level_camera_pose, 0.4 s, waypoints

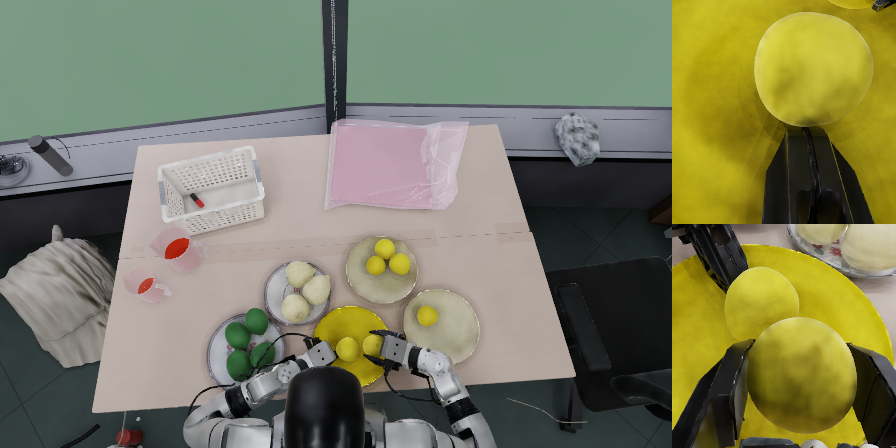R 76 1042 189, -84 44 33, 30 -15 94, 52. L -8 1083 170, 71 59 39, 48 0 -88, 0. Camera 1097, -1 90 44, 100 1 0
R519761297416544533530485594052 L498771292571559539548500412000

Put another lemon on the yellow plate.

R514764297417545533530485594031 L496773291568563538549500413000
